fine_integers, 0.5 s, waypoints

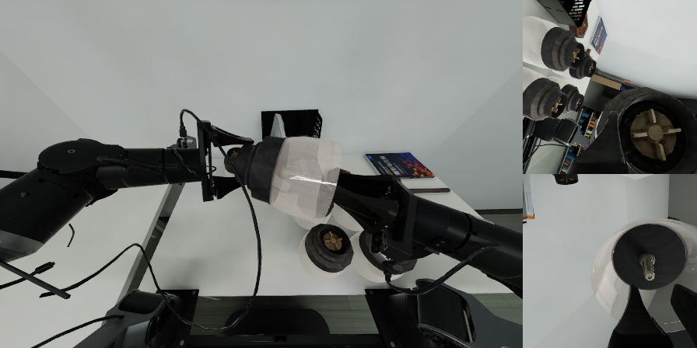R 144 -79 348, 54 84 0, -83 54 14, 36. L 212 80 349, 34 -90 -27, 35 -14 93, 74. Camera 1 40 539, 68 3 -73, 0 -100 -3
14377,-7914,34819,-6850,14895,8843,3554,21207,7953,34893,17476,5765,574,7396

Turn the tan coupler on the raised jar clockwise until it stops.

14373,-7910,34820,-6853,14893,8844,4586,20953,5090,34847,17735,4789,-196,5783
